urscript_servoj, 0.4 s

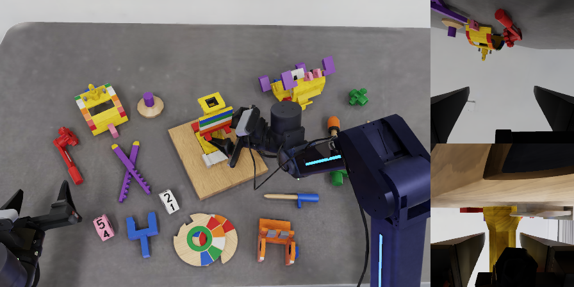R joints 20 126 59 45 -47 -17, 424 -8 57, 33 91 -26, -94 34 0, 48. L joints -2 0 0 -10 -8 -13, 238 313 122, 97 10 -22, -14 97 -19, 87. Camera 8 -2 700, 51 -2 -86, 0 -100 2
servoj([0.3493, 2.2013, 1.0368, 0.7927, -0.8271, -0.2990]) # right
rq_move(116) # right
servoj([-0.0354, -0.0001, -0.0008, -0.1793, -0.1332, -0.2280]) # left
rq_move(0) # left

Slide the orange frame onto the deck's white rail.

servoj([0.2807, 2.1224, 0.9533, 0.7692, -0.8982, -0.3448]) # right
rq_move(113) # right
